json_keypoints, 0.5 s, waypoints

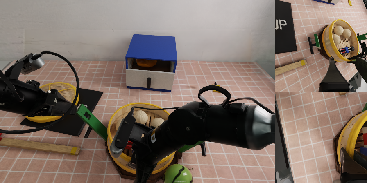R 205 39 92, 9 44 -89, 96 -27 -4, 7. L 275 199 217, 35 -58 -74, -36 -81 46, 44. Camera 15 33 510, 74 -1 -67, -1 -100 1
{"right": {"points": [194.6, -14.0, 199.6, 191.8, 42.3, 92.7, 217.9, 35.0, 91.7]}, "left": {"points": [233.3, 268.4, 305.6, 263.2, 172.9, 232.0, 286.6, 224.8, 202.2]}}

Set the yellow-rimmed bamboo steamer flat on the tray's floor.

{"right": {"points": [195.1, -21.6, 184.2, 194.8, 31.2, 76.0, 214.1, 25.9, 75.2]}, "left": {"points": [233.0, 268.4, 305.8, 263.0, 172.7, 232.3, 286.7, 225.1, 202.3]}}
